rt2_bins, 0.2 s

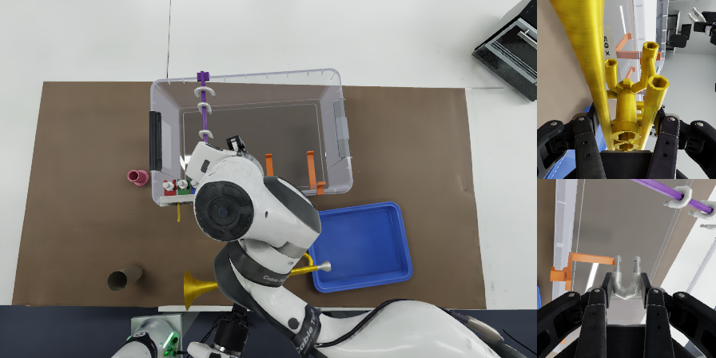R 582 53 288, 35 0 -94, 88 34 33, 35. L 297 43 207, 89 -28 -37, 35 -11 93, 57. Camera 460 4 891, 13 -1 -99, 1 -100 1

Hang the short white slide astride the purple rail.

0 137 143 125 107 114 168 255 128 128 128 128 128 128 209
